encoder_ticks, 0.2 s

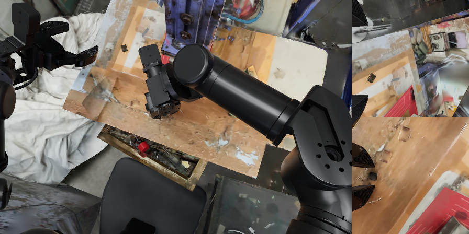R joints -88 -10 103 -80 -153 53 -63, 366 44 32, 0 0 -100, 62 -78 0, 30. L joints 3 24 19 -137 7 77 -34, 473 327 120, 77 -24 -60, -30 -96 0, 105. Camera 227 -41 760, 18 6 -98, 36 -93 1
1050,1938,3220,1139,307,2656,1332,30,2077,2319,2259,484,2125,2924,1659,105

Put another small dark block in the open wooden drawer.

1056,1938,3212,1140,307,2658,1320,29,2077,2319,2259,484,2125,2924,1659,105
